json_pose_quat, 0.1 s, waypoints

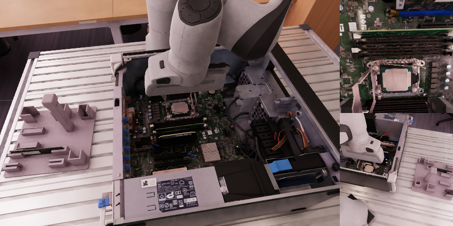R 219 123 66, -17 -11 -98, 45 -89 3, 73. Camera 595 219 510, -55 -20 -81, -32 95 -1
{"arm": {"position": [0.219, 0.123, 0.066], "rotation": [0.036, 0.969, 0.227, -0.095], "gripper": 0.073}}

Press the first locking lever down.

{"arm": {"position": [0.228, 0.106, 0.069], "rotation": [0.047, 0.967, 0.229, -0.104], "gripper": 0.076}}
